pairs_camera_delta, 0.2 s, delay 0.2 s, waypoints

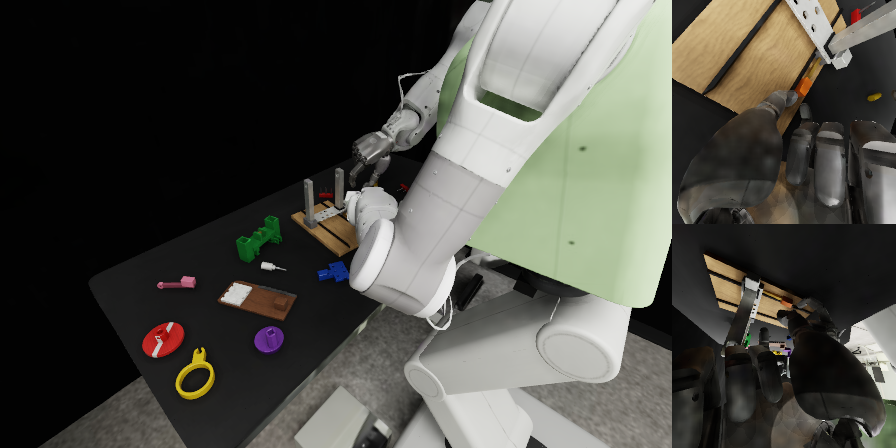R 71 -118 947, -34 81 47, 89 13 43, 27, tips -45 -78 197, -43 -112 197, -24 -79 96, -4 -83 91, 16 -88 80. L 78 -4 938, -52 9 85, 78 -35 52, 14, tips -40 83 193, -41 104 193, -25 76 99, -5 79 94, 14 82 85. Camera 564, 0 -82 -57

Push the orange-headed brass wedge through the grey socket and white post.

R: position x=+0 y=+0 z=+0 rotation rx=+0.2 ry=-0.2 rz=+0.1 grip=+2 thumb thumb_x=+0 thumb_y=+0 thumb_z=+0 index index_x=+0 index_y=+1 index_z=+0 | L: position x=+3 y=+2 z=+1 rotation rx=-0.2 ry=+0.3 rz=-0.3 grip=-14 thumb thumb_x=+4 thumb_y=+7 thumb_z=-5 index index_x=+3 index_y=-9 index_z=-5
